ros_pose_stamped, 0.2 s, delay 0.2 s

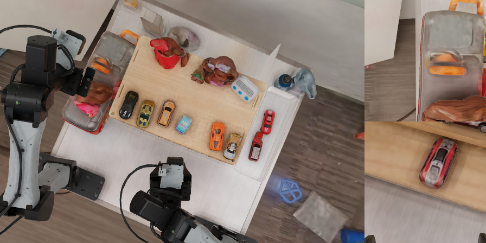R 136 -27 104, 67 26 -69, 35 -94 -1, 60. L 274 273 313, 46 -2 -89, -1 -100 1, 97. Camera 181 -43 1567, 5 2 -100, 38 -93 0
right_pose: {position: {x: 0.1361, y: -0.0268, z: 0.1039}, orientation: {x: -0.905, y: -0.162, z: -0.385, w: 0.074}}
right_gripper: {position: 0.0596}
left_pose: {position: {x: 0.2741, y: 0.2726, z: 0.3129}, orientation: {x: 0.971, y: -0.006, z: 0.239, w: 0.008}}
left_gripper: {position: 0.0970}

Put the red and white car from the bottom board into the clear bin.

right_pose: {position: {x: 0.1441, y: -0.0303, z: 0.1086}, orientation: {x: -0.900, y: -0.152, z: -0.403, w: 0.064}}
right_gripper: {position: 0.0603}
left_pose: {position: {x: 0.2743, y: 0.2726, z: 0.3131}, orientation: {x: 0.971, y: -0.005, z: 0.239, w: 0.008}}
left_gripper: {position: 0.0979}
